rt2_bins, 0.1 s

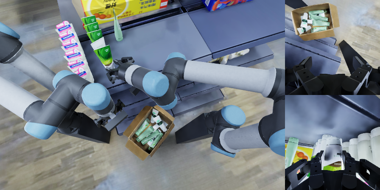R 168 133 419, 56 63 -54, -77 64 -5, 38. L -29 142 295, 1 1 -100, -68 74 0, 85. Camera -193 -1 1021, 35 0 -94, 0 -100 0

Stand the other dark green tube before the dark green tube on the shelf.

0 129 129 124 128 128 128 255 128 128 128 128 128 128 0
